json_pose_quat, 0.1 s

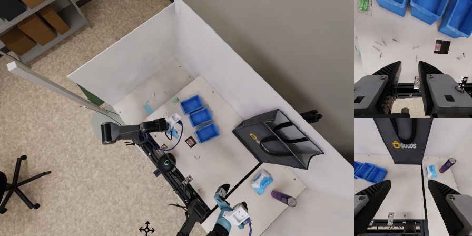R 206 -283 465, 76 0 -65, 2 -100 2, 93. L 188 186 257, 17 -9 -98, 7 -99 10, 41. Camera 130 71 1247, 13 15 -98, 77 -64 1
{"right": {"position": [0.206, -0.283, 0.465], "rotation": [0.004, 0.907, 0.012, 0.421], "gripper": 0.093}, "left": {"position": [0.188, 0.186, 0.257], "rotation": [0.047, 0.994, 0.040, 0.086], "gripper": 0.041}}

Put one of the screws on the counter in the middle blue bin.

{"left": {"position": [0.183, 0.167, 0.223], "rotation": [0.023, 0.998, 0.054, 0.029], "gripper": 0.040}}
